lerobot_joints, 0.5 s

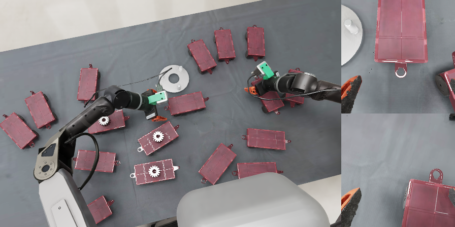R joints 21 116 -71 -36 -48 39, 492 -364 77, 50 17 -85, 32 -95 0, 93. L joints -24 157 -100 -11 51 46, 498 46 76, -4 -60 -80, -100 4 1, 97. Camera 214 82 923, 28 -8 -96, -26 -97 0
{"right_j1.pos": 20.8, "right_j2.pos": 115.8, "right_j3.pos": -70.6, "right_j4.pos": -35.8, "right_j5.pos": -48.1, "right_j6.pos": 38.5, "right_grip.pos": 94, "left_j1.pos": -24.1, "left_j2.pos": 156.6, "left_j3.pos": -99.9, "left_j4.pos": -11.5, "left_j5.pos": 51.1, "left_j6.pos": 45.6, "left_grip.pos": 98}

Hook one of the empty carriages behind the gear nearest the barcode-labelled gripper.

{"right_j1.pos": 21.6, "right_j2.pos": 129.8, "right_j3.pos": -79.6, "right_j4.pos": -17.9, "right_j5.pos": -36.4, "right_j6.pos": 2.1, "right_grip.pos": 93, "left_j1.pos": -25.9, "left_j2.pos": 141.5, "left_j3.pos": -101.1, "left_j4.pos": -18.2, "left_j5.pos": 59.2, "left_j6.pos": 61.2, "left_grip.pos": 100}
